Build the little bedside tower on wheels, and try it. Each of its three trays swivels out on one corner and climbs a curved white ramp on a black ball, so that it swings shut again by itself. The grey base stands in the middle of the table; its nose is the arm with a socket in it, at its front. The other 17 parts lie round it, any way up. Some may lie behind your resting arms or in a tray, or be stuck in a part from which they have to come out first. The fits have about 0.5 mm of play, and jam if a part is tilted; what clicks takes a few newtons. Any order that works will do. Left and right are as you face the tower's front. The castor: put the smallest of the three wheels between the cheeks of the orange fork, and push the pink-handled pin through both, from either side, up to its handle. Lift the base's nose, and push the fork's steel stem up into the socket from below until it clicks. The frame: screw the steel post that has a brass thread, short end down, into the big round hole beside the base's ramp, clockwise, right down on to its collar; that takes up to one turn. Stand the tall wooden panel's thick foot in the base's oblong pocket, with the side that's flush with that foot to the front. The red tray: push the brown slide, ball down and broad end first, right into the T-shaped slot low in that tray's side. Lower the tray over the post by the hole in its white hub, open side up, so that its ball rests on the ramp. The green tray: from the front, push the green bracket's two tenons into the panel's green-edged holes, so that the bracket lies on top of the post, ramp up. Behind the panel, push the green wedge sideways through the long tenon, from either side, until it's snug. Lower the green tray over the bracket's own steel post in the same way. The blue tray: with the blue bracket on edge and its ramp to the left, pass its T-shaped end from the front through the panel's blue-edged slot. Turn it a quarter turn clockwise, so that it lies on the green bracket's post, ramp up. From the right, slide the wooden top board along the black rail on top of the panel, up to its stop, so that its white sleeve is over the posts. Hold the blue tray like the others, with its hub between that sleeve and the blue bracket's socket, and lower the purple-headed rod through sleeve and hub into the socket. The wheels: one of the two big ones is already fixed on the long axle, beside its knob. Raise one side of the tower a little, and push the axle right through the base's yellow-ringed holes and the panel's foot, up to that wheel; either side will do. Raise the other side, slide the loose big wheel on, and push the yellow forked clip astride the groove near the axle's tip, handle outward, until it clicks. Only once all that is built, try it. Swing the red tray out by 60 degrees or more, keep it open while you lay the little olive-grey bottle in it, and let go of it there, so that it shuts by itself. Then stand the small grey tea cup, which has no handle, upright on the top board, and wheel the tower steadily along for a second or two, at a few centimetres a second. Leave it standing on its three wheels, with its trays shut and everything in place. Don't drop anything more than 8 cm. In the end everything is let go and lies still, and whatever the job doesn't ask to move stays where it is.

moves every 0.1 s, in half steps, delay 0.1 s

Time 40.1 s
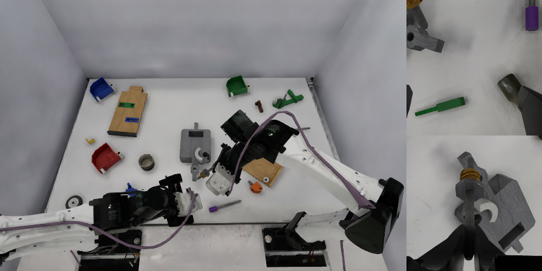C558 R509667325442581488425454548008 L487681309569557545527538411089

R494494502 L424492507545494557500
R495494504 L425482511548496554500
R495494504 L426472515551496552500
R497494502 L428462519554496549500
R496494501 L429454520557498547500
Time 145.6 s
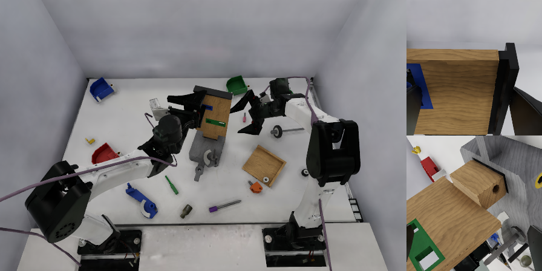C558 R530683381426562527549576458092 L501644377528501596499400501071

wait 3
L500506500
L500510500
L500514500
L502518499
L503516500
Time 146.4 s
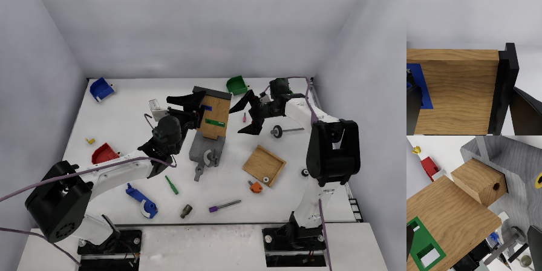C558 R530683381426562527549576458092 L501644376528501596499400501071

L503510500
L503508500
L504508502
L504508502
L504508502
L504508502
L504508502
L503508500
L503508500
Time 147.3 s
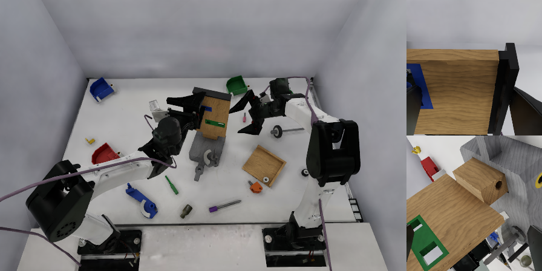C558 R530683381426562527549576458092 L501645376528500596498400501071

L503508500
L503506500
L502508499
L502512499
L500516500500500500490
L501522504
L501530507497500500490
L505536509494500502490
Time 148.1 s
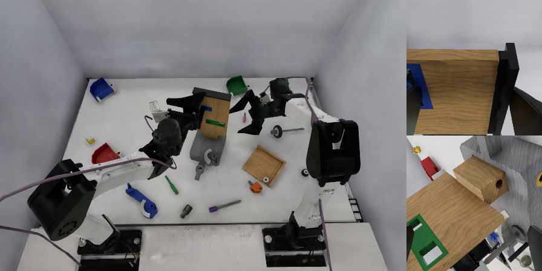C558 R530683381426562527549576458092 L501645377528498596497400499071

L507542509492500506490
L509548505492500509490
L511552501491500512490
L510552500491500515490
L509556495491500515490
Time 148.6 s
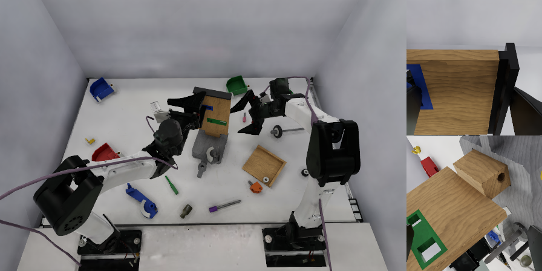C558 R530683381426562527549576458092 L501646378527496596494400497071

L507558492493502513490
L504550486494502512490
L503540488496502511490
L503540490493502511490
L502540493491502512490
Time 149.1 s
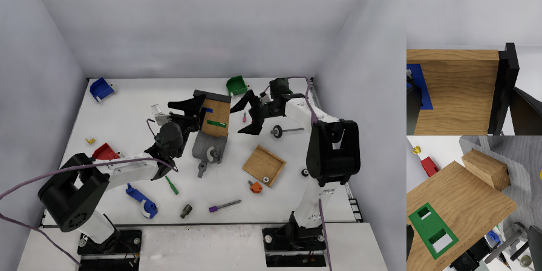C558 R530683381426562527549576458092 L501649378527495596494400497071

L503540495490502510490
L503540495489502511490
L503540495489500511490
L503540495489500511490
L503540495489500511490
L503540495489502511490
L505540496489502511490
L505540496489502511490
L503540495489502511490
L503540495489502511490
L503540495489502511490
L503540495489500511490
L503540495489500511490
L503540495489502511490
L506538498489502511490
L507534499490502510490
L508530501490500510490
L508528501490500510490
L510524503490500510490
L514520504491500512490
L515518506491500512490
L516514508491500512490
L516510508493500511490
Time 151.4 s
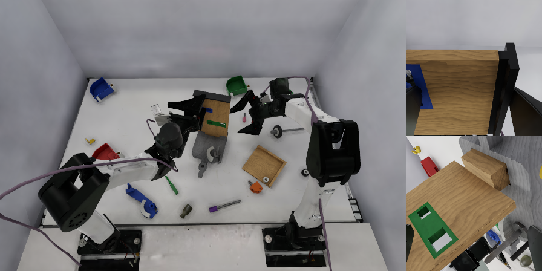C558 R530683381426562527549576458092 L501649378527495596494400497071

L516506508493500511490
L517502509495500509490
L517500509495500509490
L517494509496500508490
L516490508498500507490
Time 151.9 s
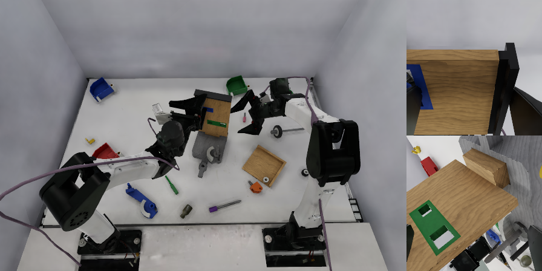C558 R530683381426562527549576458092 L502650379527497596496400498071

L515488506498500507490
L511484504
L510482503
L510482503
L510482500
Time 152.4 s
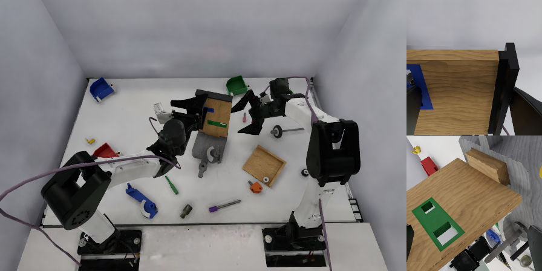C558 R530683381426562527549576458092 L503651380527499596497400500071

L510482500
L508482501
L508482501
L508482501
L508482501
L508482501
L508482501
L510482500
L512476503
L515468503
L512470503
L510472500
L503480498
L500486497
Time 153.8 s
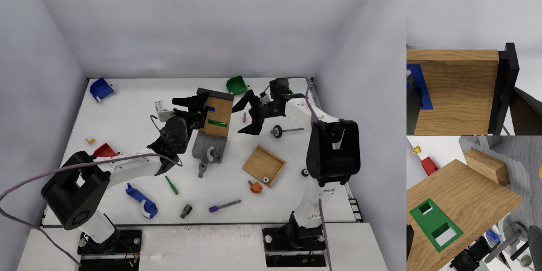C558 R530683381426562527549576458092 L504650380526501596499400501071

L500488497
L500488497
L500488497
L502488496
L502488496
L503488495
L502488496
L502488496
L500488497
L500488497
L500488497
L500490497
L500488497
L500490497
L499490498
L499490498
L499490498
L499490498
L499490498
L496486498
L496482498
L496482498
L498482497
L498486497
L499490498
L499490498
L499490498
L499490498
L499490498
L497490500
L499490498
L499490498
L499490498
L497490500
L497490500
L499492498
L499490498
L499492498
L499494498
L499496498502500496490
L495502504501500494490
L493506508498500494490
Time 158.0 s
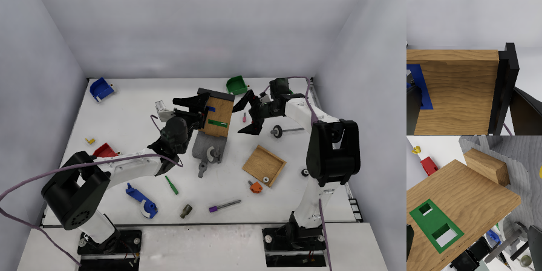C558 R530683381426562527549576458092 L504650380527500596500400500071

L500512510496500495490
L506514513494500499490
L510518510496500501490
L515522506498500504490
L515520506
L512520503
L506518501503500500490
L503518498
L497518500502498496490
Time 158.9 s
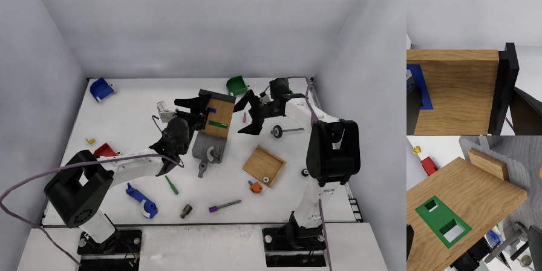C558 R530683381426562527549576458092 L505652380527501596502400500071

L493518501
L495518504
L498518507
L499516506
L499518506
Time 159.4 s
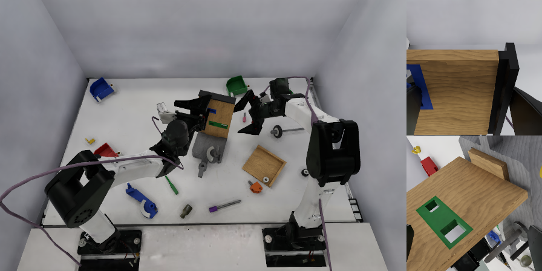C558 R530683381426562527549576458092 L505652379527499596501400499071

L499518506
L499518506
L499516506
L499516506
L499516506
L498516504
L498516504
L498516504
L498516504
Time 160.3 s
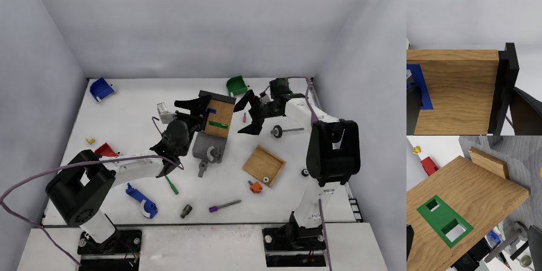C558 R530683381426562527549576458092 L505652379527499596501400499071

L498514504
L498514504
L498510504
L498508504
L498508504
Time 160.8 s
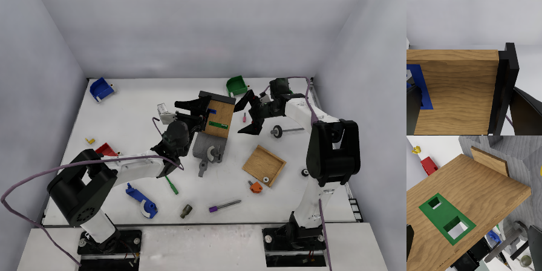C558 R530683381426562527549576458092 L505653380527499596501400498071

L498508504
L498508504
L498508504
L498508504
L497506502
L498506501
L498506501
L500506500
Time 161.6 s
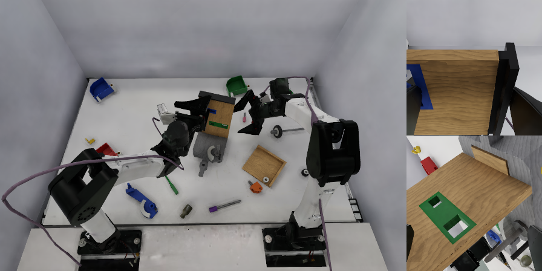C558 R530683381426562527549576458092 L505653380527499596500400499071

L500506500
L500506500
L500506500
L500506500
L500506500
L500504500
L500504500
L500504500497502500514
L500504500
L500504500
L502512499497500505491
L502516499496500508489
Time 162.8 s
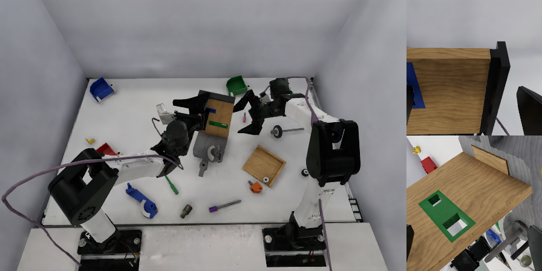C558 R530683381426562527549576458092 L504652380526497596496400498082

L502514499496500508492
L500508497498500507500
L500506497498500507500
L500506497498500507500
L500506497498500507500
L500506497498500507500
L500506497498500507500
L500506497498500507500
L500506497498502507500
L500506497498502507500
L502506496498502507500
L500506497498502507500
L500506497498502507500
L500506497498502507500
L502506496498502507500
L500506497498502507500
L500504497498502507500
L502502496
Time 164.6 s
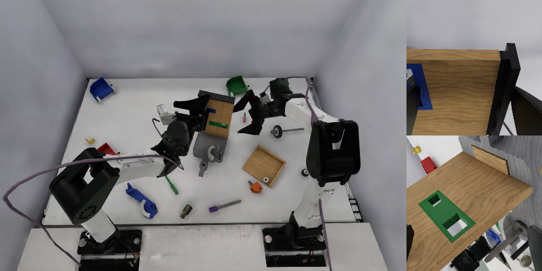C558 R530683381426562527549576458092 L505653381526499597497400499074

L500502497
hold
L502502496
hold
hold
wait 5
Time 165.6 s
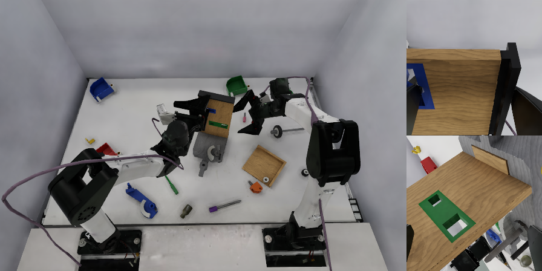C558 R530683381426562527549576458092 L504654380526499597499400500074

hold
hold
L496510472501500502500
L491520446501500504500
L482524420502500509500
L478530411501498514500
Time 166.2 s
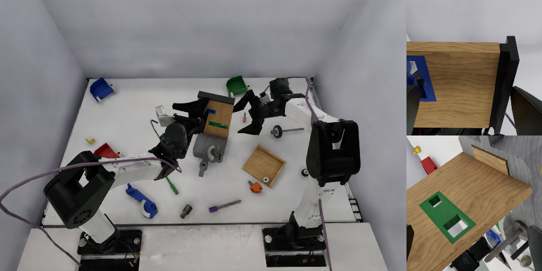C558 R530683381426562527549576458092 L504654376528500596501400500074

L480528432503496520493
L479520458505494522493
L483522475504494525495
L485534478504494528500
L485548468504496538495
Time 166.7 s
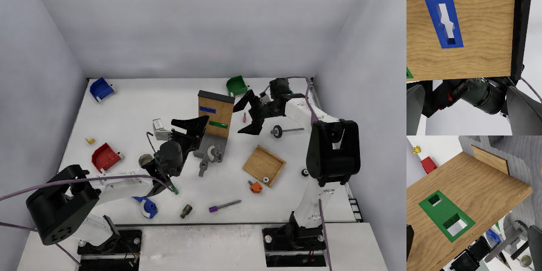C558 R530683381426562527549576458092 L502659364531502595514401498067

L485554456506498546495
L484550454508500552492
L482542455511500553495
L483540460511498553491
L483544460511498553494
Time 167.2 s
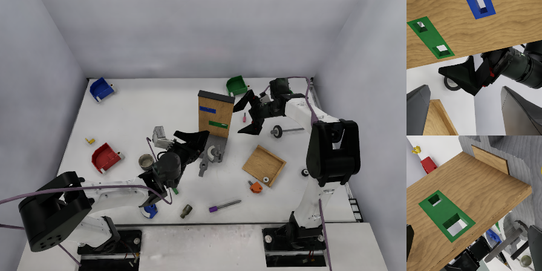C558 R530683381426562527549576458092 L501666355534507594539408493057

L485548458509498554491
L483548460509496554495
L481552456511496555495
L480558455510496558500
L474564454509496559500
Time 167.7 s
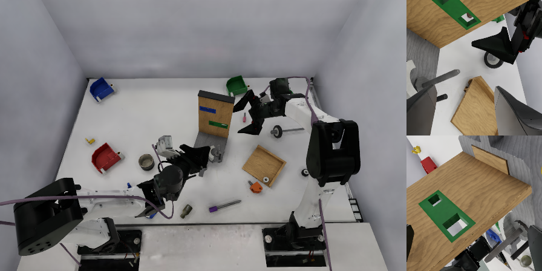C558 R530683381426562527549576458092 L501671346536510593561422485048

L472564455510494561500
L471564454510494561500
L471564454510494561500
L468566454510494561500
L465570456510492564500
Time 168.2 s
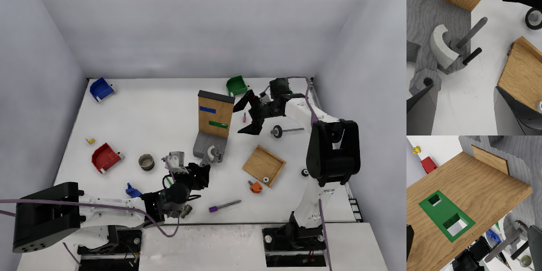C558 R530683381426562527549576458092 L501681334537517591583450476047

L464574457511492565500
L463576460511492565500
L467558475510490551500
L470548485510490545500
L477538490511490540500
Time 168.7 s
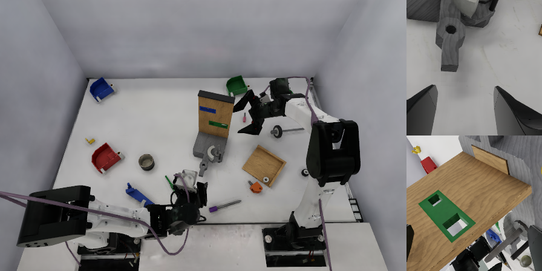C558 R530683381426562527549576458092 L499692324534525590593480470047

L483530495510490533500
L492520506510490523500
L495510519508490514500
L497504525509490508500
L501500530507490502500
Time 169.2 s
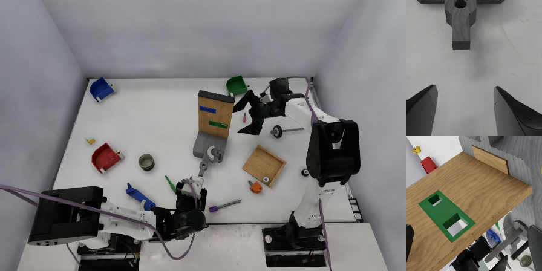C558 R530683381426562527549576458092 L497698323531529591595498469047

L506496531506490498500
L509498528505492496500
L513500526505494496500
L513498520503494495500
L513496513503494495500
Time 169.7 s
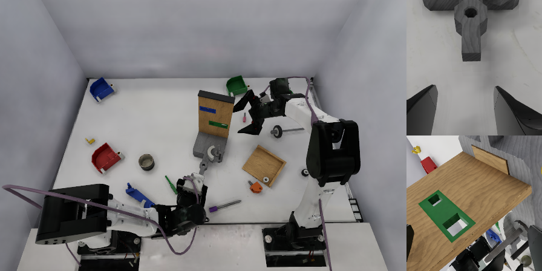C558 R530683381426562527549576458092 L496699327528528592596501471047

L513494510503494495500
L510494510503494495500
L509496508503494495500
L507496509503494495500
L507496509503494495500
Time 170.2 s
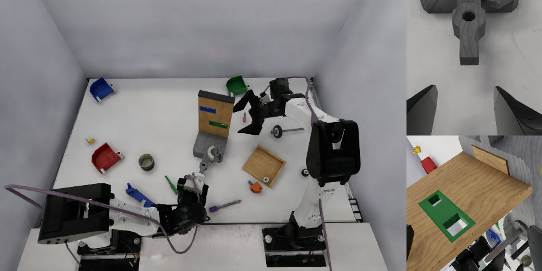C558 R530683381426562527549576458092 L497698327528528592596501471047

L506498508503494495500
L506498508503494495500
L506498508503494495500
L505500509502494496500
L503500508502494496500
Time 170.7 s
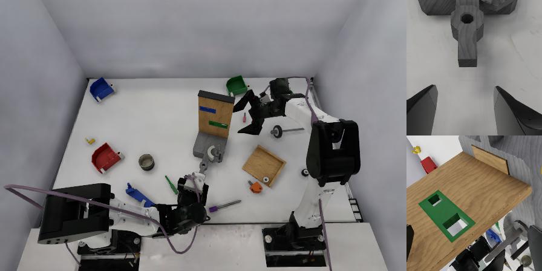C558 R530683381426562527549576458092 L497698327528527592596500471047

L503500508502494496500
L503500508502494496500
L503500508502494496500
L503500508502494496500
L503500508502494496500
L503500508502494496500
L503500508502494496500
L503498508502494496500
L507496525505492493500
L512498541505490491500
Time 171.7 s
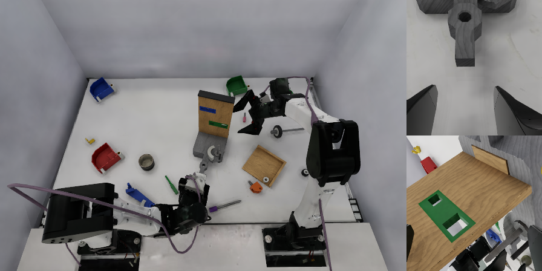C558 R530683381426562527549576458092 L498699328528527592596500471047

L511498540504490492500
L514498537502494493500
L518494529502500493500
L517498525
L513502523
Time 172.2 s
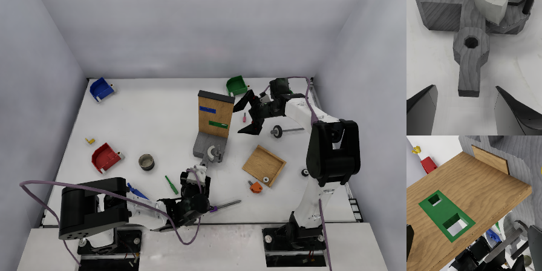C558 R530683381426562527549576458092 L499700335523525594597498477047

L515500519
L515498519
L514498514
L511500511
L511500511
